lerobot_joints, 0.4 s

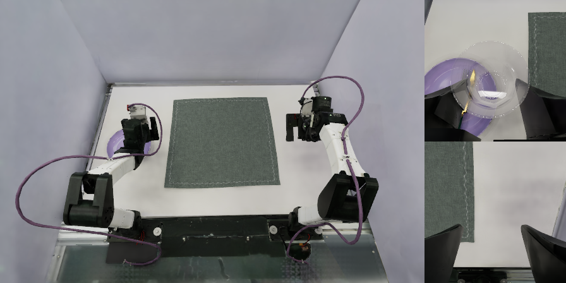R joints -8 83 71 -49 -4 -10, 329 -344 160, 49 1 -87, 2 -100 0, 91. L joints -5 81 36 19 -10 -4, 399 298 114, 90 9 -43, 10 -100 -2, 77. Camera -161 15 957, 51 -1 -86, -1 -100 0
{"right_j1.pos": -7.9, "right_j2.pos": 83.2, "right_j3.pos": 70.7, "right_j4.pos": -48.5, "right_j5.pos": -4.1, "right_j6.pos": -9.8, "right_grip.pos": 99, "left_j1.pos": -5.2, "left_j2.pos": 81.5, "left_j3.pos": 36.3, "left_j4.pos": 19.0, "left_j5.pos": -9.9, "left_j6.pos": -3.6, "left_grip.pos": 84}

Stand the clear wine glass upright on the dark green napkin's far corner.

{"right_j1.pos": -7.9, "right_j2.pos": 83.2, "right_j3.pos": 70.7, "right_j4.pos": -48.5, "right_j5.pos": -4.1, "right_j6.pos": -9.8, "right_grip.pos": 99, "left_j1.pos": -14.2, "left_j2.pos": 87.0, "left_j3.pos": 41.1, "left_j4.pos": 21.3, "left_j5.pos": -13.4, "left_j6.pos": -5.9, "left_grip.pos": 76}
